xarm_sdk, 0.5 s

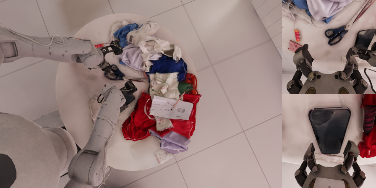R 323 112 13, -1 0 -100, 21 -98 0, 101. L 357 308 112, 18 2 -98, 9 -100 0, 110. Camera 395 -33 1107, 6 12 -99, 90 -43 0
right.set_servo_cartesian([323.0, 112.2, 13.1, -179.8, 0.6, 12.0])
right.set_gripper_position(713)
left.set_servo_cartesian([357.0, 308.4, 111.9, -179.9, -10.3, 5.1])
left.set_gripper_position(774)

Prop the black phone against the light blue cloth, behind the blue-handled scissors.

right.set_servo_cartesian([324.2, 95.5, 72.1, -179.8, -0.7, 11.9])
right.set_gripper_position(715)
left.set_servo_cartesian([357.3, 308.4, 112.2, -179.9, -10.3, 5.1])
left.set_gripper_position(778)
